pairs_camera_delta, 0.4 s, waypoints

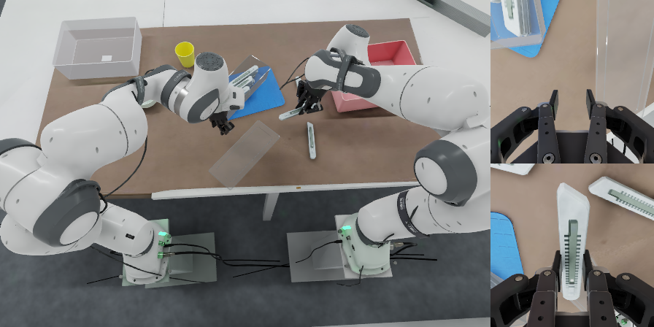R 201 -197 1075, -28 46 84, 39 86 -33, 23. L -93 -125 1041, -2 37 93, 70 66 -26, 41. Camera 1026, -2 -37 -93

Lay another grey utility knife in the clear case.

R: position x=-76 y=-51 z=+6 rotation rx=-1.5 ry=-0.9 rz=-0.6 grip=-22 | L: position x=-4 y=+48 z=-15 rotation rx=+0.1 ry=+1.0 rz=-1.9 grip=+1
